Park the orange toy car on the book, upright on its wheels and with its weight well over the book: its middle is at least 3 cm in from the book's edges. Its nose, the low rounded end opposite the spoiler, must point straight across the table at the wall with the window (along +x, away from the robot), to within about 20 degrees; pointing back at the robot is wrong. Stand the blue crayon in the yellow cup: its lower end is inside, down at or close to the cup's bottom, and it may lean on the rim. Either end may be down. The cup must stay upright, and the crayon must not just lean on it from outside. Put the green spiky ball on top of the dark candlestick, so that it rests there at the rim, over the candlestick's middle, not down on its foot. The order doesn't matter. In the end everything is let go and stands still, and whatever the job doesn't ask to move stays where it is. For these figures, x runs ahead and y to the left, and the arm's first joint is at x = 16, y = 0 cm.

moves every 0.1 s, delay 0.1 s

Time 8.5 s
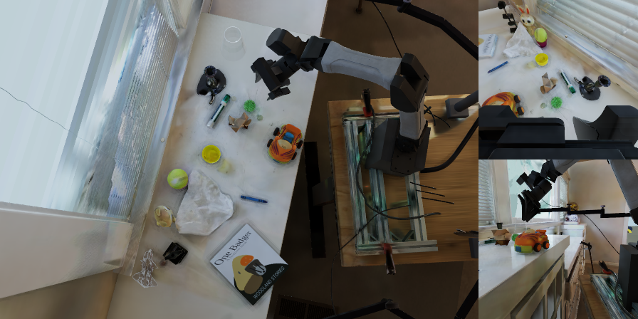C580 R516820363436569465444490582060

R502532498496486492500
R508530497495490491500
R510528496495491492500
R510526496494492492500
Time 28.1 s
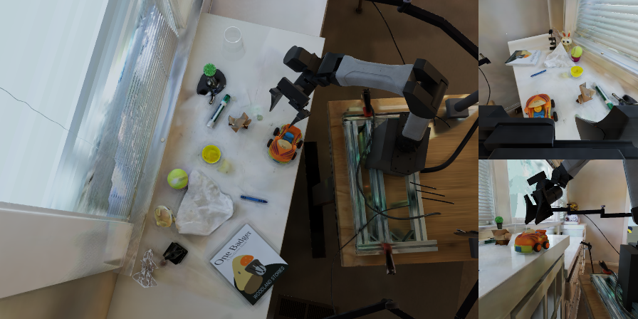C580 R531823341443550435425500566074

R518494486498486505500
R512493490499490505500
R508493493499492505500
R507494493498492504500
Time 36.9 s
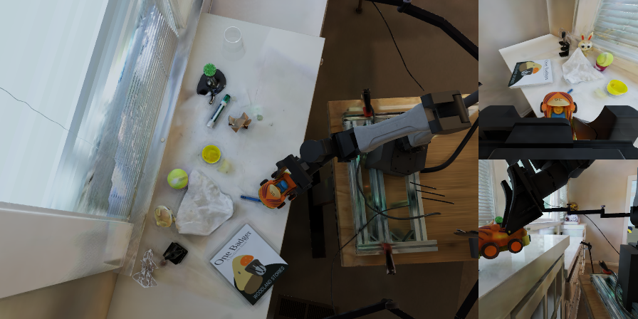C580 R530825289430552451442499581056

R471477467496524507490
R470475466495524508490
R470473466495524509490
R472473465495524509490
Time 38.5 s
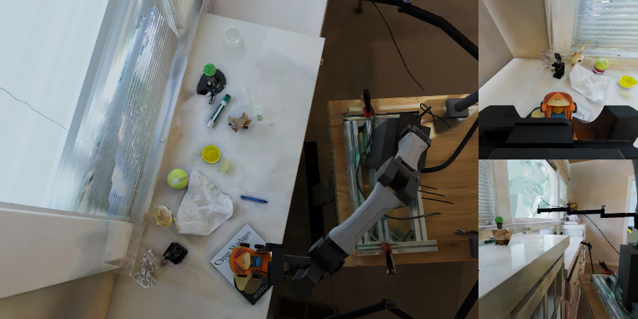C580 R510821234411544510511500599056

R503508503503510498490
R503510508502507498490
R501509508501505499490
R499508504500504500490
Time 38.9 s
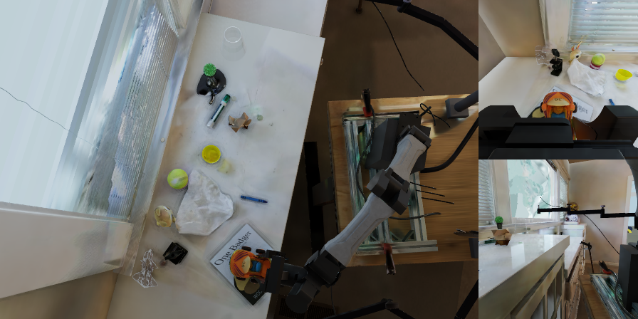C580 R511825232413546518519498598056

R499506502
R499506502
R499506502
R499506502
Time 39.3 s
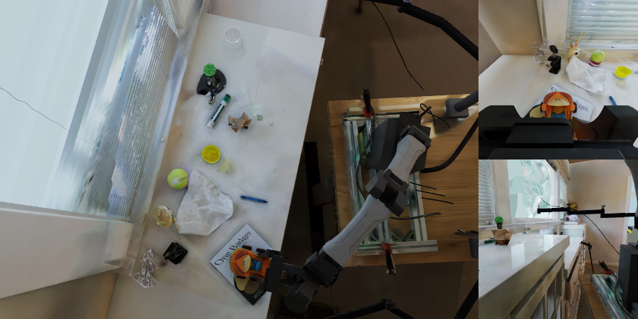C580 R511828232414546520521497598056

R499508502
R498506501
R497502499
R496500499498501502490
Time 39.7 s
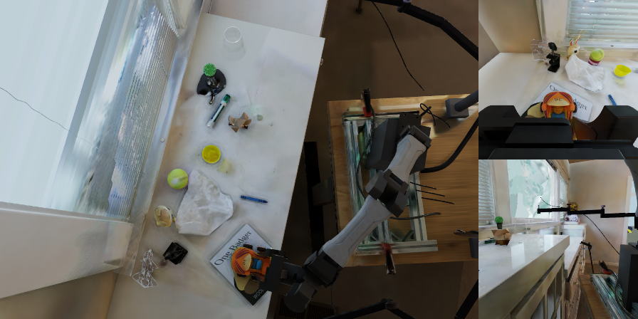C580 R511830233414547520521496598056

R496500499498501502490
R497500499498501502490
R497500499
R497500499
R497500499
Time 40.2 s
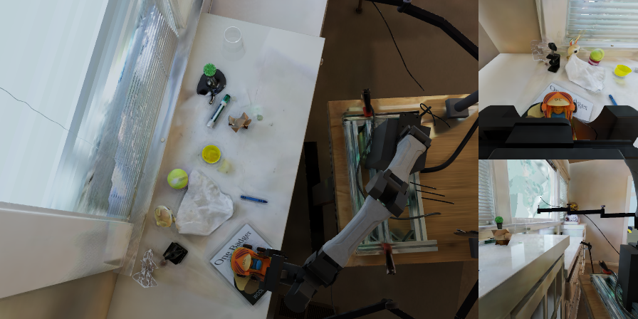C580 R511830233414547520521497598056

R498500499
hold
hold
hold
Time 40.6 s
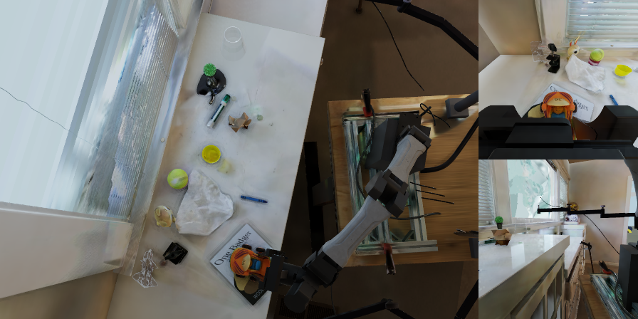C580 R510830233413546521522498598056

hold
R500500500500500500519
R500500500500500500519
R500500500500500500515
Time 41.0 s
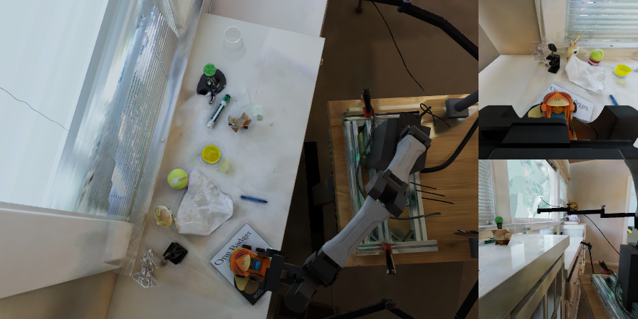C580 R510830233413545521522498597067

hold
R501501501
R501501501
R501501501
R501501501
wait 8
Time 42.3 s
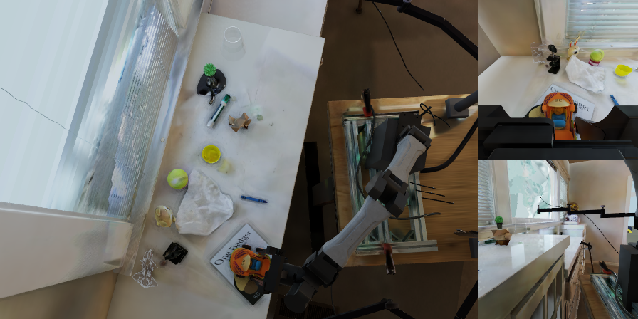C580 R510830233413545521522499597074

hold
hold
hold
hold
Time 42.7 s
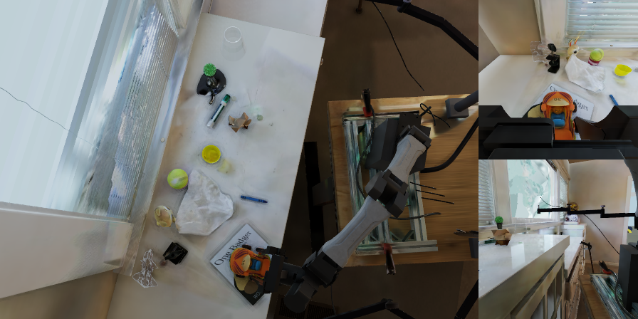C580 R510830233413546521522498597074

hold
R503487499
R507475498
R515459499
R523445498499499499500
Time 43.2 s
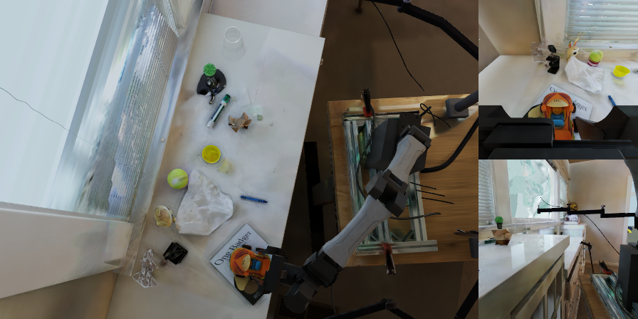C580 R511828233414546521522497597074

R520454514498499495492
R514461529496499491492
R506470540494500489484
R500479547493500486483
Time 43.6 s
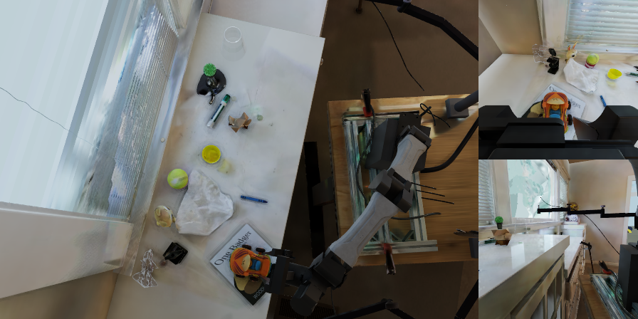C580 R515820235416551520520494598061

R495489551493500485483
R497496548494499484492
R501500544494497483483
R503499539493495484490
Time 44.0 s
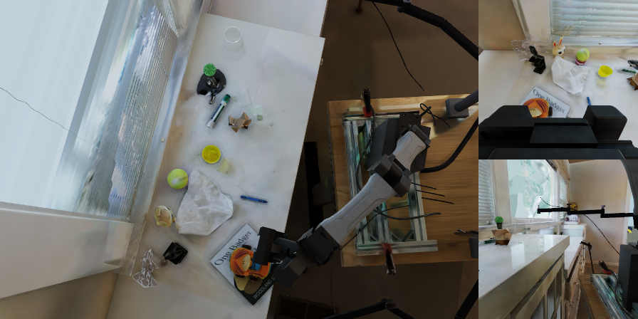C580 R511819251425563522524495597031

R505498537493494484500
R504497537493494485500
R502498538493495486500
R503500537494495486500
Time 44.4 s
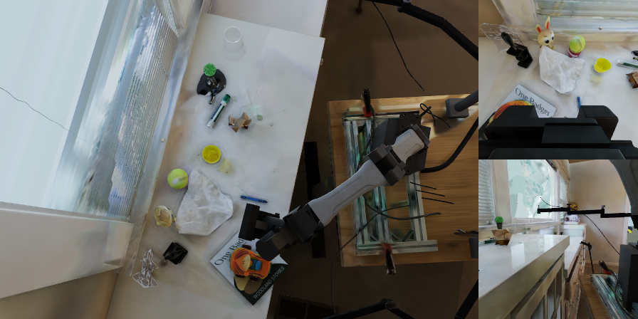C580 R509824264436575519523495597025

R504503535494495487500
R504505531494494488500
R505506525495494489500
R506507520496495490500
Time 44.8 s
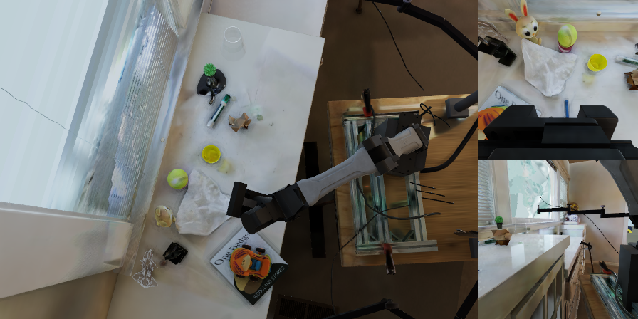C580 R507827276446583515523497597025

R507504512497495492500
R506508505497496494500
R505511502497496496500
R503513501498497497500
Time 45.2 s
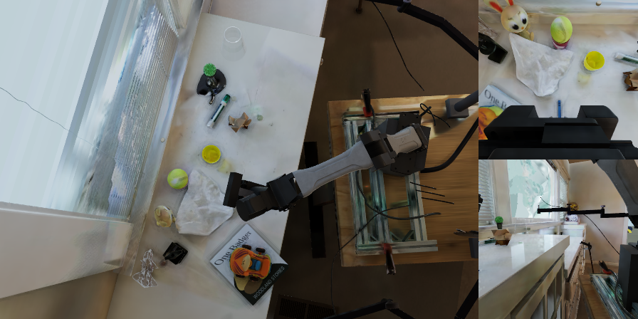C580 R507829281451586513521497598025

R503515503498497497500
R500514503498498498500
R498515503
R496514503
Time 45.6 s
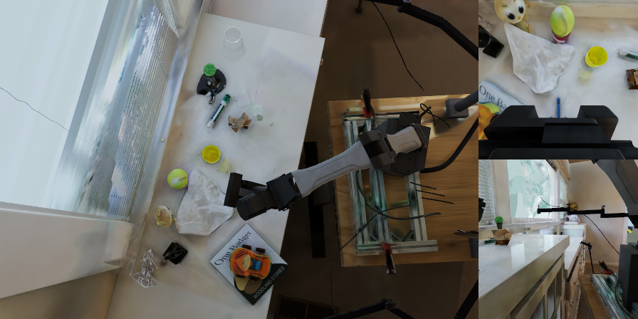C580 R509831282454588512519496598025

R496515502
R496513501497499500500
R495509500497499501500
R495506499497499501500
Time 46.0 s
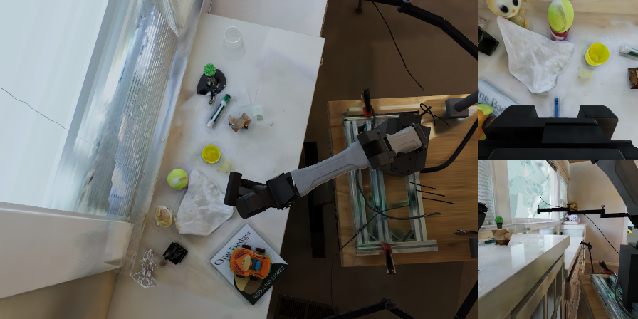C580 R509834283455588513519496598025

R495506499497499501500
R496506499497499501500
R496506499498499501500
R497505500
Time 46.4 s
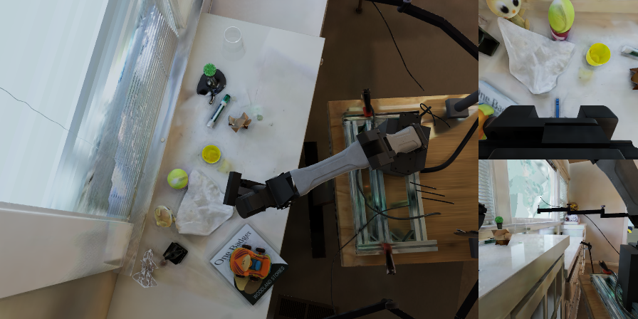C580 R509834282455588512519497598025

R498503500
R498501499
hold
hold
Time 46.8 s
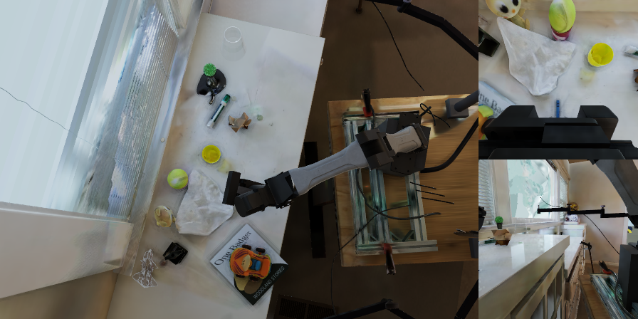C580 R508835282454588510519498598025

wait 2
R499503500
R497505501
R496505501
R494505501
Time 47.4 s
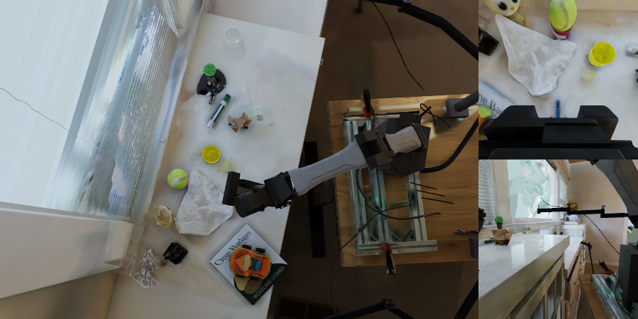C580 R508837282455588510518498598025

R493504500
R492502500
R491500499499500503500
R490499498498499503500
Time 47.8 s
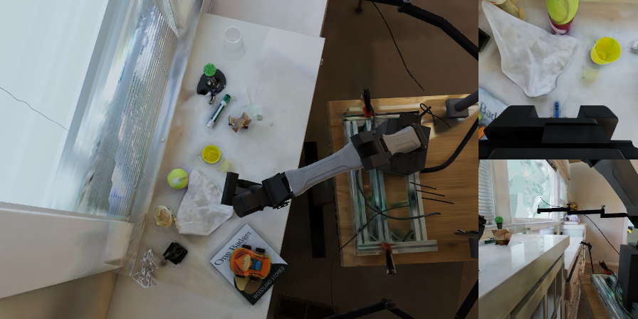C580 R508840283456589511518497598025

R490498498498499503500
R492501499
R494503499
R495504499
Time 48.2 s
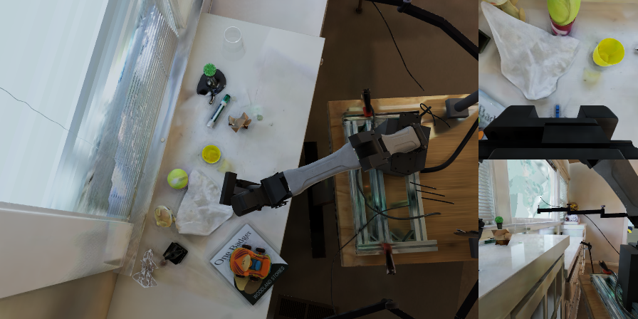C580 R506842283455589510518498598025

R496505499
R497504499
R499507500
R500508500
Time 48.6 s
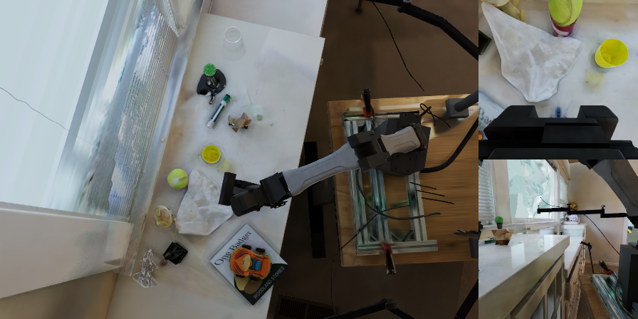C580 R505843283454588509518499598025

R500507500
R501506501
R500500500
hold
R500499500
R501498500
R501497500
R501497500
R502496500
R502495500
R502495500
R502495500500500500475
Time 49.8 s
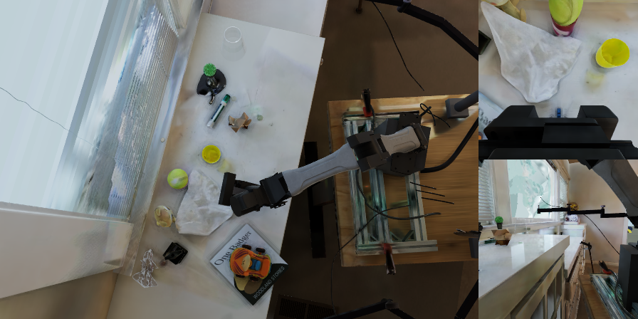C580 R505843283454588509517499598025

R502495500500500500475
R502495500500500500486
R502495500500500500494
R502495500500500500494
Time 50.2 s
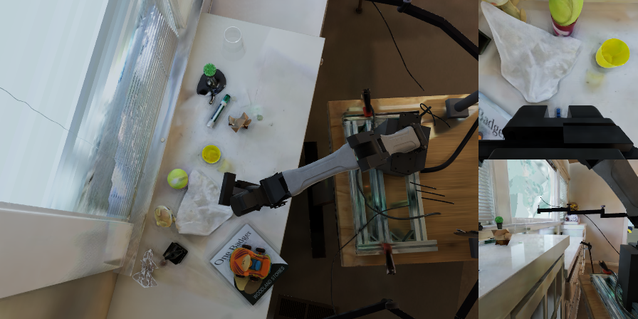C580 R505843283454588509517499598006

R502495500500500500494
R502495500
R502496500
R502496500
R502496500
R502496500
R502496500
R502496500
R502496500
R502496500
R501497500
R500497499
R499497499
R499498499
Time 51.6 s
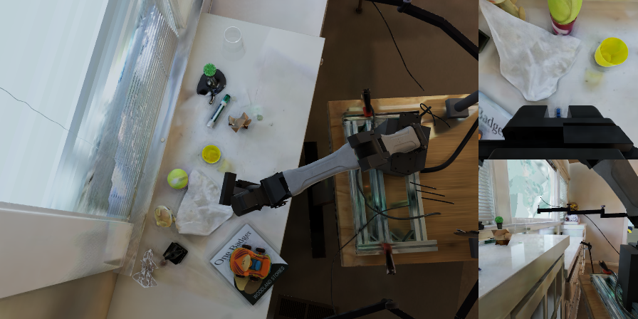C580 R506843283455589510517498598006

R498498499
R498499499
R498500499
hold
R498500499
hold
R498499500
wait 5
R497486501501501505494
R495473503502502510494
R488456511504504517494
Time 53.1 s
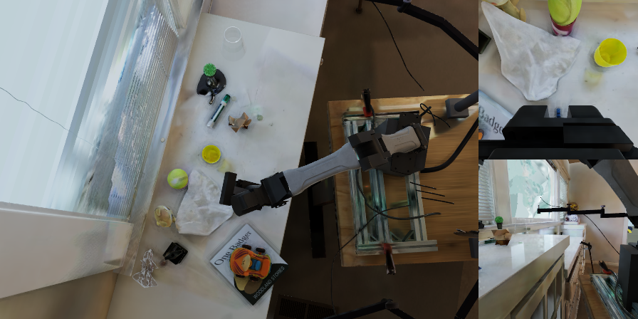C580 R506842283454588509517499598006

R478444520506506524494
R465443529508507528494
R456449538509507530494
R455464541510507527494
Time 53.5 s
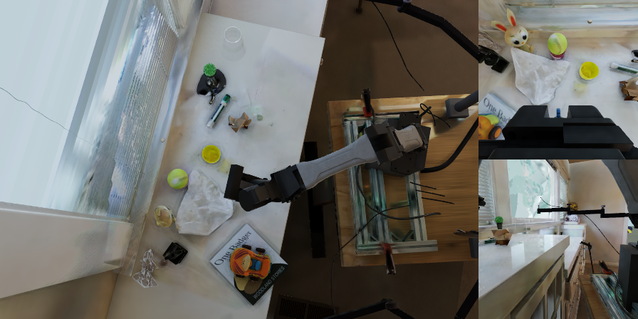C580 R502826286438577513520500598006

R456477547510508524494
R461484544510507521494
R462487541509507521494
R462486538509506523494
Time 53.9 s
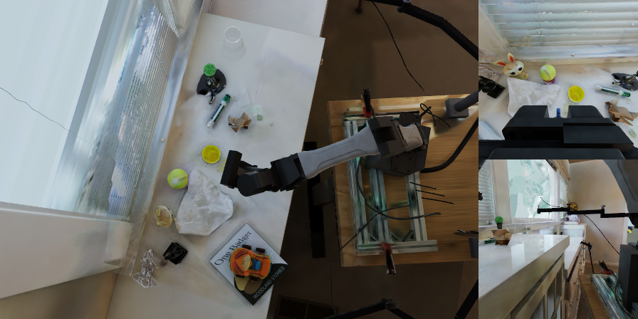C580 R491820297424562521526498597006

R464485534508506522494
R464487535507506522494
R466490534507506521494
R469497532507506518494
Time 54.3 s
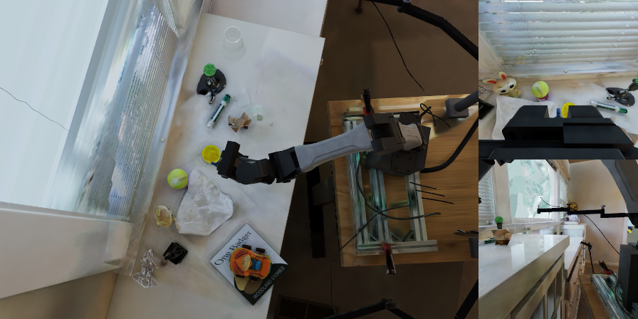C580 R482817306415546526529498596006

R474505530506506515494
R482512521505505509494
R486523518505504505494
R489531517505504502494
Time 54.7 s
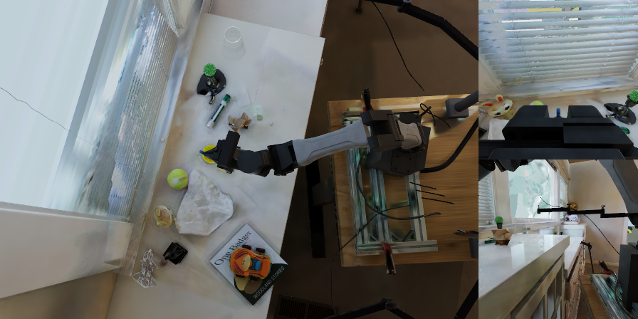C580 R474810312409529529531502595006

R490534518505505501494
R491535519505505501494
R491533519505505501494
R492531519504505501494
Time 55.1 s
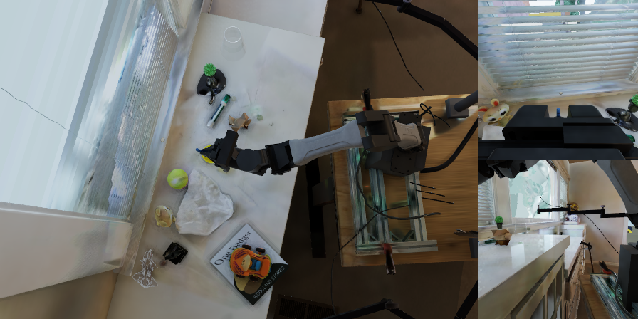C580 R471811313408524530531501595006

R492530518504505501494
R494530517504505500494
R496531515504505499494
R498532513503504497494
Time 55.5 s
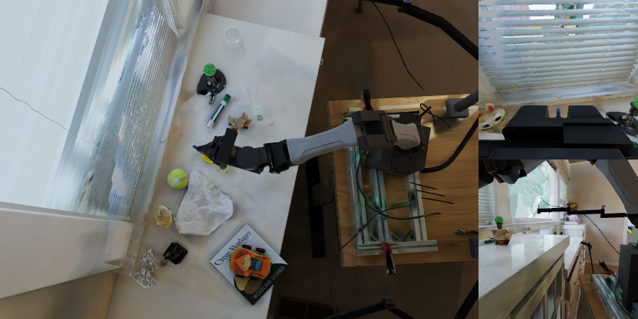C580 R469811315407519531532502595006

R499532512503504496494
R500533512503504496494
R500533512503504496494
R500533511503504496494
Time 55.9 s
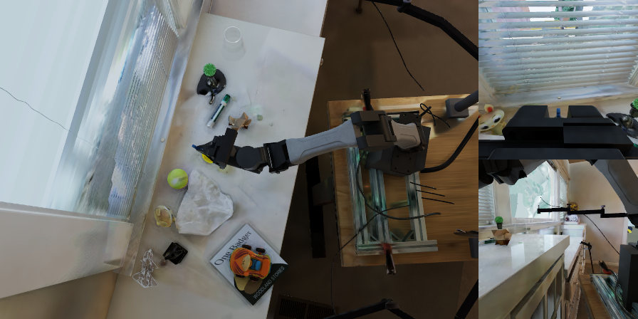C580 R469811316407518532532502595006

R501532510502504495494
R502522507502503496494
R501507504
R500495501
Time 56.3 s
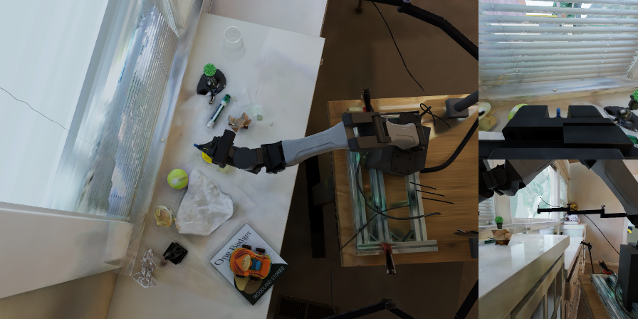C580 R469821319409522535535498593006

R499492499
R499492499
R499493499
R499493498
R499493499
R499493499
R499493499
R499493499
R499494499
R499494499
R499494499
R499494499
R499494499
R499494499
R499494499
R499502499
R499510499
R499510498
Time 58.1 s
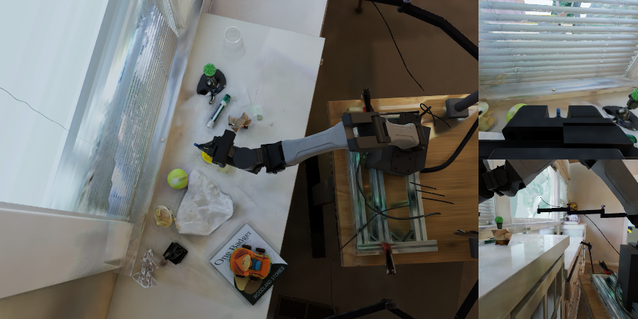C580 R469821319409521536536497593006

R499517498
R500525499
R501530499
R502536499500499496494
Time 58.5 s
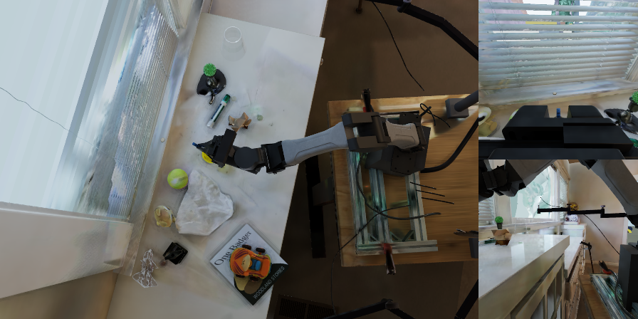C580 R468818319408518536536500593006

R503541499501500495494
R504545499501500493494
R505550500501500492494
R505553500501499492494
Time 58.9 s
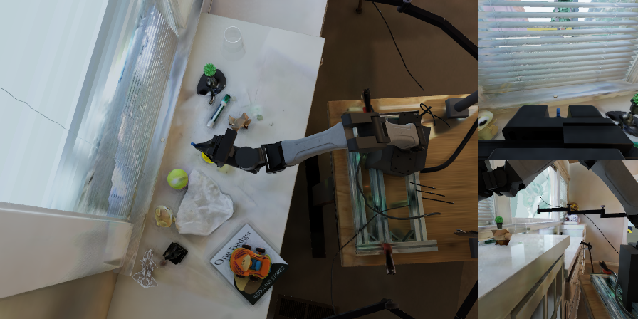C580 R467817319408515536536502593006

R505552500501500492494
R506549500501500492494
R506545500501500492494
R506542500501499492494
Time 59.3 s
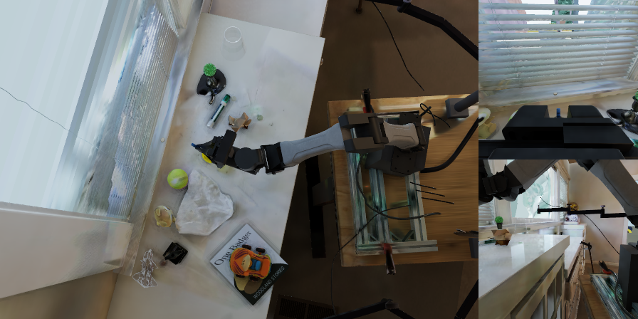C580 R467820319408515536536501593006

R506541500501500493494
R506541499501500492494
R506538500501500493494
R505528500501500494494
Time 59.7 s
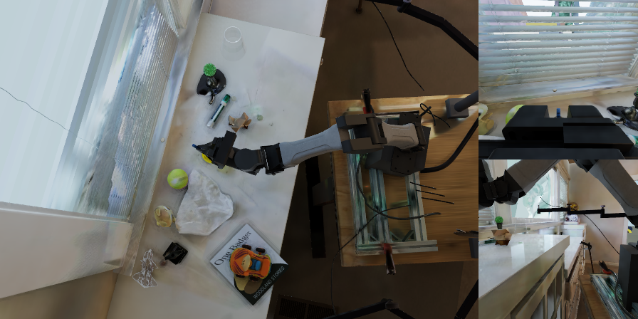C580 R468825319408518536536500593006

R503512499
R499497499
R499494499
R499494499
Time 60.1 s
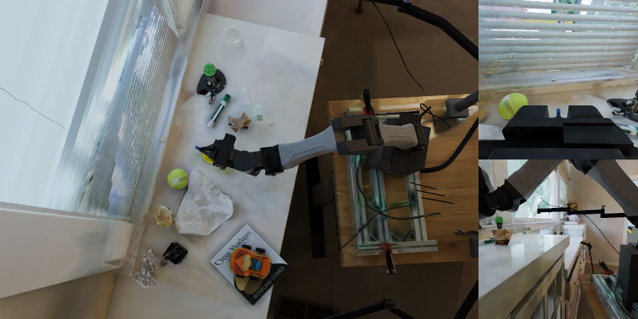C580 R469832319409522536536497593006

R499494499
R499494499
R499495500
R499495500
R499495500
R499495500
R499495500
R499495500
R499495500
R499495500
R499496500
R500497500
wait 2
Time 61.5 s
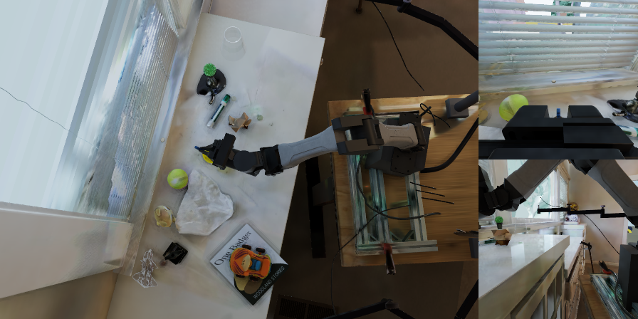C580 R469831319409521536536498593006

hold
R500498500500500500528
R500498500500500500528
R500498500500500500525
R500497500
R500497500
